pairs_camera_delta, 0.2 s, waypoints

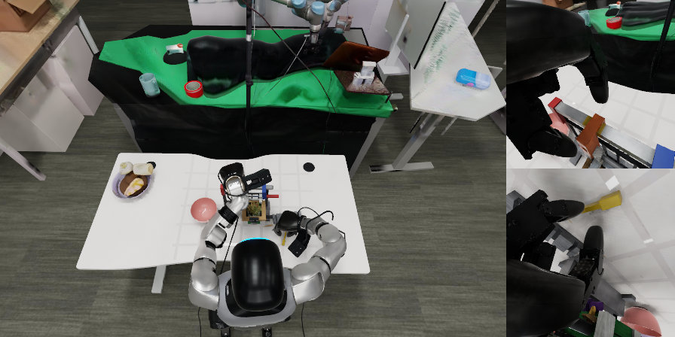R 133 281 1155, -2 62 78, -97 -19 13, 21, tips -8 73 127, 1 104 125, -44 50 62. L -38 59 1039, 25 54 81, -1 83 -55, 54, tips -17 -53 128, -18 -119 126, -52 -47 58. Camera 1138, -1 -57 -82

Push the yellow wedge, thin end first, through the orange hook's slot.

R: position x=+2 y=+7 z=+8 rotation rx=-0.4 ry=+0.4 rz=+0.2 grip=-3 thumb thumb_x=+0 thumb_y=+0 thumb_z=+0 index index_x=+0 index_y=+1 index_z=+0 | L: position x=+0 y=+0 z=+0 grip=+6 thumb thumb_x=+0 thumb_y=+0 thumb_z=+0 index index_x=+0 index_y=+1 index_z=+0
